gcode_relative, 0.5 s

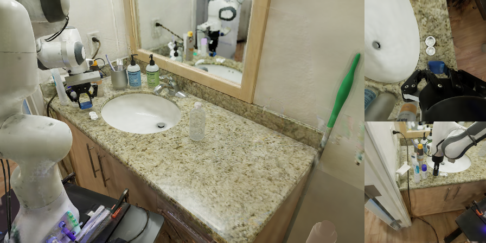R 499 261 37, -2 -2 -100, -74 67 0, 48. Camera -312 -538 650, 77 30 -56, 36 -93 0

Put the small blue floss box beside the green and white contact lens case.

G91 G1 X0.1 Y0.1 Z-12.6 A0.0 B0.0 C0.0 S9.1
